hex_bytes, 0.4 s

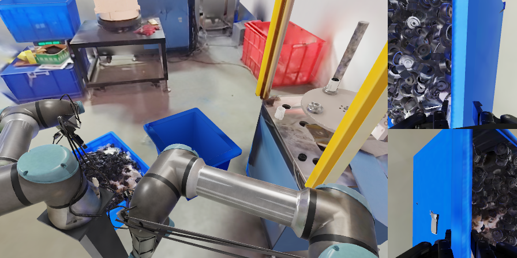R -337 1021 598, -49 71 51, -48 -71 51, 30. L -697 1013 975, 57 77 -28, -56 62 55, 36. Camera 1236, 0 66 75, 100 0 0

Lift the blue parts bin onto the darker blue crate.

800800800800800800FF481280E8197D66818027FB
